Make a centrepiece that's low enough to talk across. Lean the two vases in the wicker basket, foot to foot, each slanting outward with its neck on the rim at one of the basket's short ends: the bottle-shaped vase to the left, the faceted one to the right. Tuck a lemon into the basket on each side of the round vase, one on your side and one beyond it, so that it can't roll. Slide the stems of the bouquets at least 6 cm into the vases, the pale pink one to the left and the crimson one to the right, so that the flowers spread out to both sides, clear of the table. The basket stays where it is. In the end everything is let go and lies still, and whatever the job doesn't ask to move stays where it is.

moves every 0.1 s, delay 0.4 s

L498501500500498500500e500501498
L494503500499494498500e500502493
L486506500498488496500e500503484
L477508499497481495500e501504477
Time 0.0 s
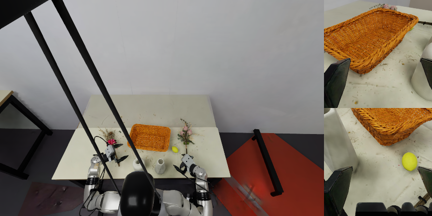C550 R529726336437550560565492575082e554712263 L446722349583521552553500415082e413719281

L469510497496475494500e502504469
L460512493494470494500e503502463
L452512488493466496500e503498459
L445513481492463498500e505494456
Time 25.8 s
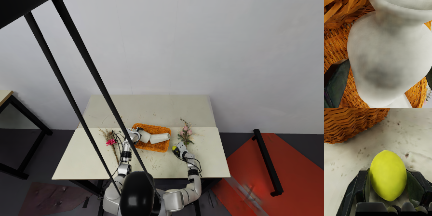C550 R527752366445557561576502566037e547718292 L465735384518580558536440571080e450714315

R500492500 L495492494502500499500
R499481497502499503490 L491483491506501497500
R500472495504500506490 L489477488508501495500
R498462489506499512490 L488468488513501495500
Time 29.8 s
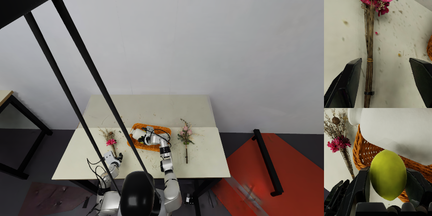C550 R467726367441574532581558513036e512705320 L428740347483559579587471540055e426731274

R497501499 L495504496
L495503496
R497497500 L495504496
R497497500 L495504496
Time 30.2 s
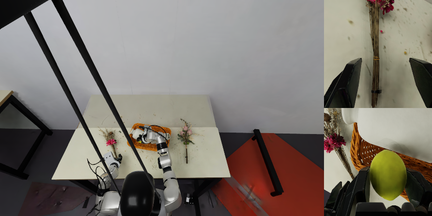C550 R465727367447581526585553506036e509699322 L427741346481560578588475540055e426730273

R497497500 L497503497
R498498500 L498501499
R498499499
hold
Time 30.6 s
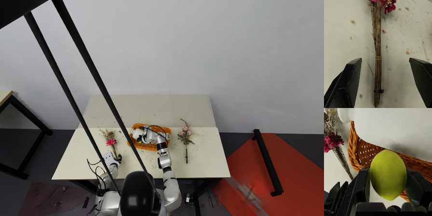C550 R465728367448582525585552506036e508698322 L426741346480560577588476541055e425730273

hold
hold
hold
hold
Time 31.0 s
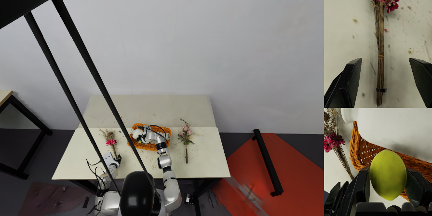C550 R465727367448582525585552507036e508698323 L426742345480561577588476541055e425730272

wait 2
R500507499 L498505506500500500480
R500513499 L495509511501499500480
R499519499 L492514519501499501490
R500523500 L491516523
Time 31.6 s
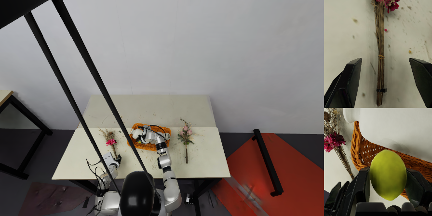C550 R465727367448582526585552507036e508698322 L426742345480561577588476542055e425730272

R500523501 L492517524
R501522502 L493515522
R502521503 L494511516
R503522504 L496507512
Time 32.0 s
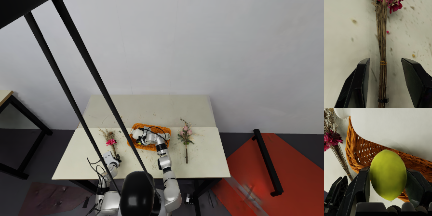C550 R464732366447581524584553507036e509701322 L424745349481561577587475542036e425730274

R504520504 L498503507
R505519505 L499499505
R505514505 L500497503502500501464
R505512505 L500497503502500501464
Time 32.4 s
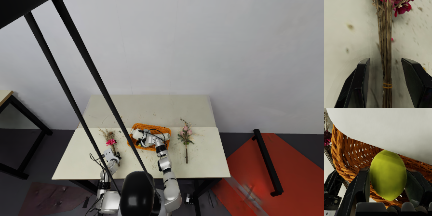C550 R463738367446580525584554507036e509703321 L422751355480561576587475542036e425730278

R505508503500500498516 L500496503502500501478
R506508502499501497516 L501497502501500501490
R506508500499501497512 L501495502501500501491
R507508499499501497500 L501493502501500501491
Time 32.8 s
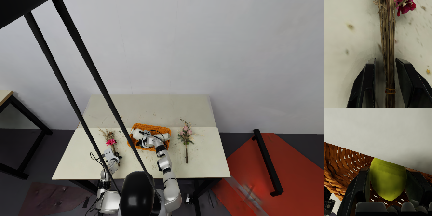C550 R463743368446580525584554507036e508702321 L421752356480561576587476542016e425730279

R508504498499501497500 L503488500501503500491
R510500497499501497500 L504483499502505499491
R515491495499501497500 L508476496504509499491
R517481493 L511474494506512499491
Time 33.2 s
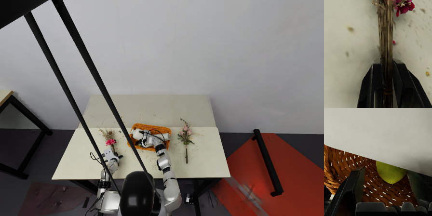C550 R462743368445580525583555508051e508701322 L421751356479561577587476543010e425730279

R516469492502499501500 L515474491507517499491
R517463492504498502500 L518475490509520499491
R519466495509497502500 L519476488509522499491
R519471497513496502500 L521478487509522498491
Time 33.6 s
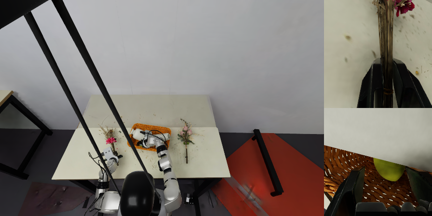C550 R467743367449582525585552506051e510703321 L422745356484558580590476536010e423728279

R519479501518496502500e509514492 L522479486508522498491
R517483503521495502500e512515491 L524481485508522499491
R522487503523497501500 L525483484507522500491
R528489501523499499500 L525484483507522500491
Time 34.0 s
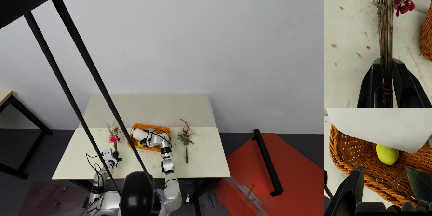C550 R473732366447580529584553510051e514707319 L428737352503550586596474512010e418725273

R532488495523502498500 L525487482506522500491
R537487492523505498500 L530490480505524500491
R525490494516504498500e529511480 L516493488503514501491
R527490494515504498500e532507478 L515496489503513501491
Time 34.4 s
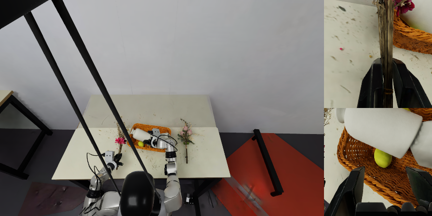C550 R479727366442569544581552526051e519713315 L437732347527543586595473484010e415721268

R529492492515505499500 L518500487502515501491
R523494491512504500500 L515501489502513501491
R531495495510507498500 L516503489501514501491
R537500494506508497500 L517506489500515501491
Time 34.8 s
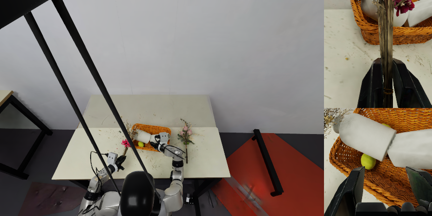C550 R491724364446557561584544533051e528720308 L446728342547539579588475460010e412718266

R539503494505509496500e524499474 L516507489500514502491
R539505494501509496500e523496477 L515507491500513502491
R539509493498509496500 L516507490500513502491
R541513492495509496500 L517508490500514502491
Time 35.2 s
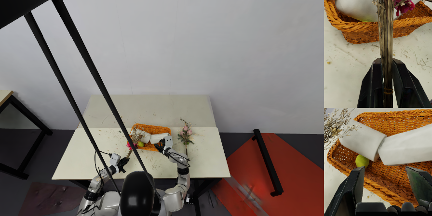C550 R499722361448549570585540536051e536722300 L452729338560538570580477444010e411717266

R529509494497506497500 L510506493500509501491
R531511494495507496500 L510506493500509501491
R537515493493509496500 L513506492500511502491
R546519491491510494500 L516507490500514502491
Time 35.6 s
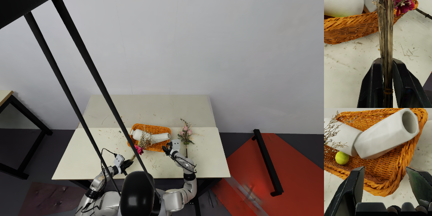C550 R512725358457551575590535528051e543721292 L459731334571539558569479431010e410716268

R533513494494508496500e513491486 L510506493500509501491
R535513493494508495500e512490487 L512508493499511502491
R538514492493509496500 L516509492499515504491
R531512493494507497500 L513509493499513503491
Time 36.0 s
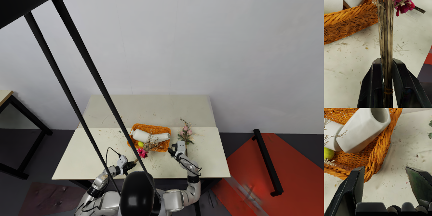C550 R522728356464557574592533520051e547720288 L464732331578540548559480421010e410716270

R532511495495508496500 L510512494496513505491
R531511494495507496500 L510513496495515507491
R533512493494508495500 L511514498493518510491
R531510493495507495500 L509519498491518511491
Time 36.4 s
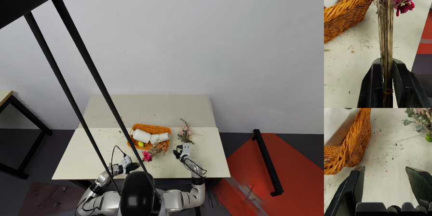C550 R531733354471563572595530512051e551717284 L470734329584542535546482413010e410716276

R526508494496506496500 L506520499491515510491
R525507495497506496500 L504522499492512509491
R521505496498506497500 L502519500494508507491
R520504496498505497500 L501515501497505504491
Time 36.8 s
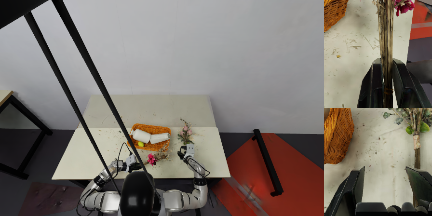C550 R539736352477568570596527505051e552715282 L475737328585550516528482406010e411715285

R516503497498504497500 L499509502498502502491
R517503497498504497500 L500506503
R516503497498504497500 L500505504
R517504496498504497500 L501505503
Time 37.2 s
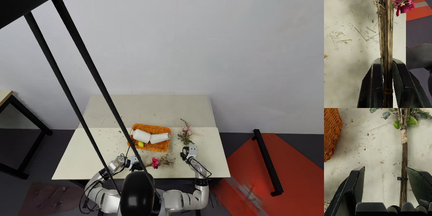C550 R543738351480570568597526501051e553714281 L477744328581559499516476404010e414714294

R518504496498505497500 L500505503
R516503497498504497500 L500506503
R513502497499504498500 L499506503
R511501498499503498500 L500504502
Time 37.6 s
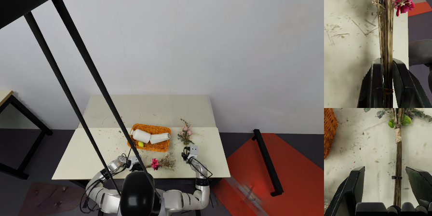C550 R545739351482571568597525500051e554714281 L477747327580560496514475404010e414715294

R510501498499503498500 L500501502
R510501498499503498500 L500499503
R510500498499503498500 L500499503
R508500498 L500499503
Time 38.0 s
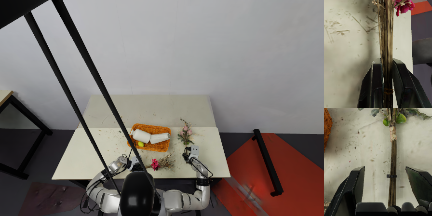C550 R547739351483572567597524498051e554713281 L477749327580560496514475404010e415716294

R506501498 L500498503
R503501499 L499498503
L500498502
hold
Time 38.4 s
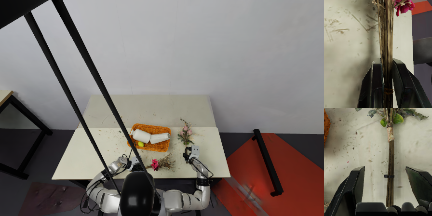C550 R548739350485572567597523497051e554713281 L477750327580560496514475404010e415716294

hold
hold
hold
R501506504501501500484 L500500500500501500535
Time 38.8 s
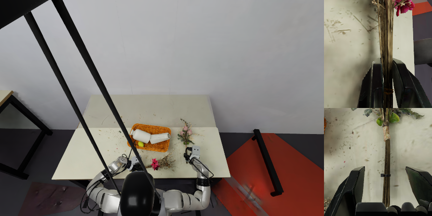C550 R549740350486573567597522495051e554713280 L476749328580560497515475404010e415716294

R501512507501503500484 L500500500500501500535
R500519513501504500491 L499500500500501500526
R498523517500504501500 L499500500500500500506
R499522517 L494496501
R498520515 L489492501
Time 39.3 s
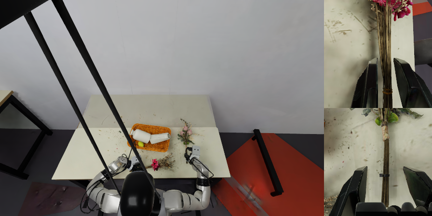C550 R550741351488573567597522494041e554713281 L476749328580559497515475404027e415716294

R498514511 L483484503501498498500
R497509508 L481476503500496494500
R497504505500499500464 L481470507501492490500
R497502503501499500464 L484465511502490486500
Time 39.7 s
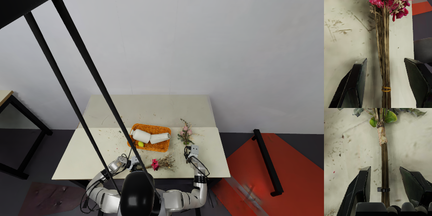C550 R550747356490573568597523490036e552716284 L475749328580560497515475404043e414715294

R497500503501499500478 L490462516502487484500
R497500502501499500492 L494461520502485483500
R497500502501499500493 L500463524500482484500
R497500502501499500493 L504465525498481485500
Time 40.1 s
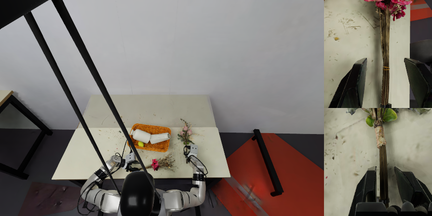C550 R550751358491574567597522489015e551716286 L468742330583556503520475405043e410711290

R497497501 L508466526497481485500
R497494501 L509466527496481486500
R495484503501498501493 L509467528496481486500
R494475505503496502493 L509468527496482486500e516514513
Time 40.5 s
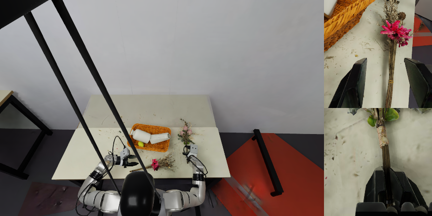C550 R550751358491573567597522490007e551716286 L466730337590539520533473409043e409711287

R488461509506492504493 L509470526496482486500e518515513
R484454512508489505493 L508471525496482487500
R480453514508486507493 L506477520496485490500
R480457513508485507493 L505482515496488492500
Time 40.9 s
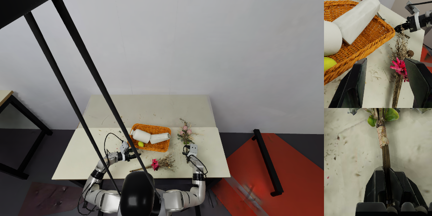C550 R549749358490573567597521491007e551716286 L470719347588525540547464420043e412714290

R483465511507487506493 L504487511497491494500
R479469510507487505493 L504489509497490494500
R475469511508486505493 L504490508497489494500
R476472510507488504493 L504489506497491494500
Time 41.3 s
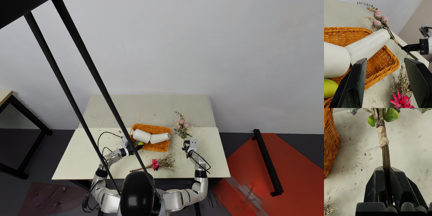C550 R544734363478567571596526506007e553711290 L472710356580514558557454432043e418719295

R473476510508488503493 L503491505497490494500
R469479511509488501493 L503493505496488494500
R468481511509489500493 L504494504496488494500
R464485511510489499494 L503497503495488495500
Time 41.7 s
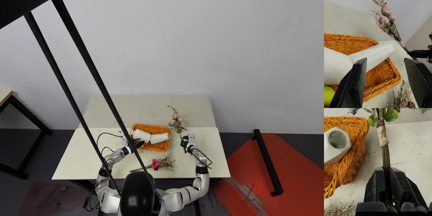C550 R537723366462559572592530523007e554706294 L473706360573512568562447442043e422721297

R463487510510489498494 L504499502494488495500
R460488511511488498494 L504499501494488495500
R459487511511488497494 L504499502494488495500
R458488511512488497494 L505499502495488495500
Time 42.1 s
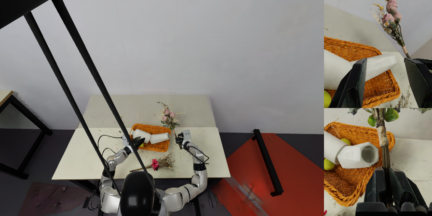C550 R526716369451551571587530539007e552705298 L473704362562510578566441454043e427724298

R461488509511489497494 L505499502496489495500e523507501
R462489509513490497494 L504498503495486495500
R462490508515490497494 L504497504494483495500
R473492506512492498494 L504497503496488497500
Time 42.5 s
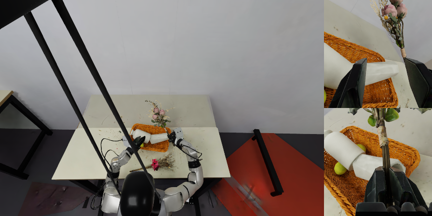C550 R512713372442545569581523554007e549706303 L474703364550512586568434469043e433727298

R478493504514493498494 L503499500499495500500
R479495504517494498494 L503500499
R482495503515495499494 L505500498
R484497501515496499494 L505500498
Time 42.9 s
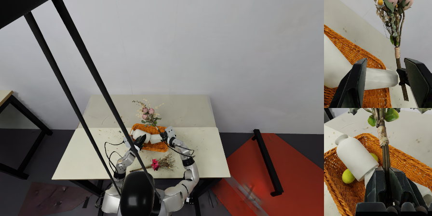C550 R499711375435537567575512565007e545708306 L474702365535514593566427486043e441729299

R485497500517496498494 L505500498
R487496500513496499494 L504500498
R489495500512497499494 L503499499
R489496500512497499494 L502499499
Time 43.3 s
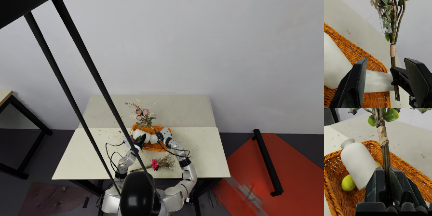C550 R493711375432528567570501571007e543711306 L474702366531515594567426489043e443729299

R492497500509498500494
R493497500508498499494
R493498500508498500494
R491498500509498500494
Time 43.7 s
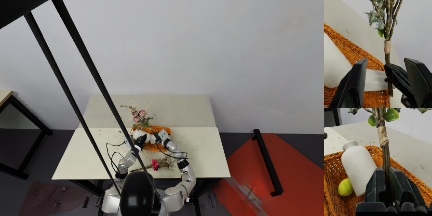C550 R489712375429520568567490573007e541714305 L475702365532515593567427488043e443729299

R491498500509498500494
R491498500509498499494
R491498500509498499494
R494498500507498500494
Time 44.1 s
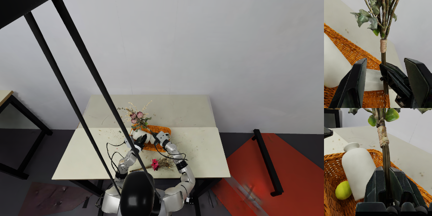C550 R487712375428515568566482573007e540716304 L475702365533515593567427488043e443729299

R496497500504498501494
R498497500
R497497500
R497496500
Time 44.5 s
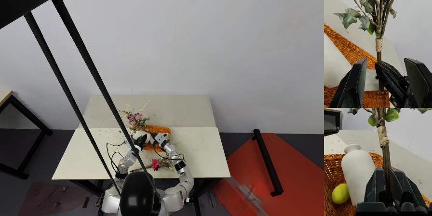C550 R485713375427509568564475573007e539717304 L475702365533515593567427488043e443729299

R498496500
R498496500
R499497500
R499497500
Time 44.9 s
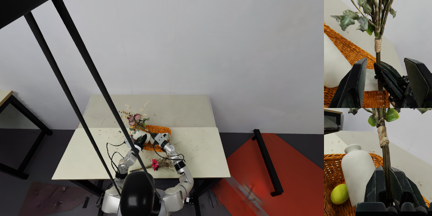C550 R485713375426508567563474573007e538717304 L475702365533515593567427488043e443729299

R499497500
hold
hold
hold
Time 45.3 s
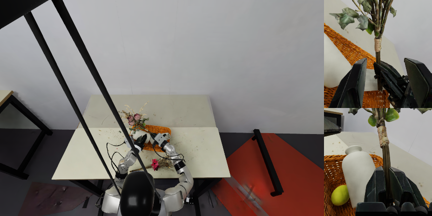C550 R484713375426507567563474573007e538717304 L475702365533515593567427488043e443729299

hold
hold
L501502508500500500493
L502504515500500500493
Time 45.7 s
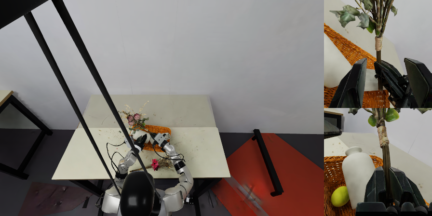C550 R484712375426507567563474573007e538717304 L475702365533515593567427488043e443729299

L504507525499500500495
L504508529
L506508529
L506508527
L505506520
L503505514
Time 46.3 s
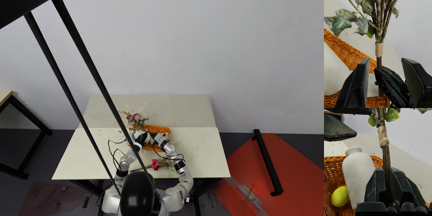C550 R484712375426507567563474573007e538717304 L476703371533514593567427487036e444727302

L501503507500499500464
L500500504500499500464
L500499502501500500478
L499499501500499500488
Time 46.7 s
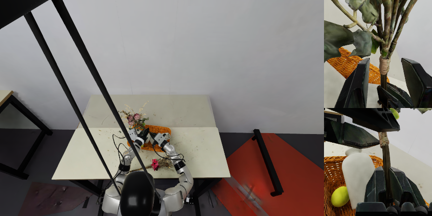C550 R484712375426507567563474573007e538717304 L478705379533515593567427488036e445725305

L499499501500499500488
L498499501500499500488
hold
hold
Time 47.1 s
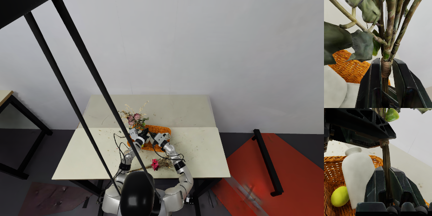C550 R484712375426507567563474573007e538717304 L479706380533515593567427488012e446724306

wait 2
R500501499500500500530
R500501499500500500530
R501502500499501499522
R501503501 L502499499
R501504500 L502500499
R501503500
hold
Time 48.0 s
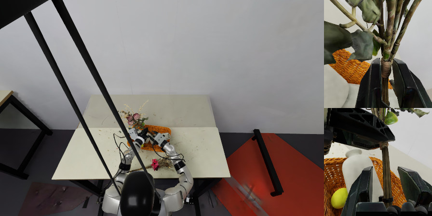C550 R484711375426506567563473573033e538717304 L478706380532516593568427489012e446724306

R504501497
R507501494
R511499490499499500500 L499501500
R512497488498497501500 L497500501500500499490
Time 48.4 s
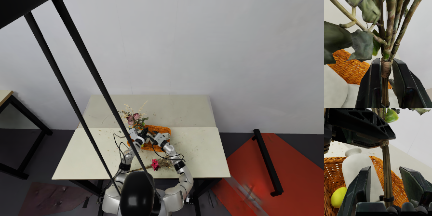C550 R484712375426507567563474573035e538717304 L478705380532515593567427489012e446724306

R511497488496496501540 L485500504498497496490
R509498489495496501540 L473501507496495493490
R506498492495496501532 L463501509494493491490
R505499494495496501513 L460502510494493490490
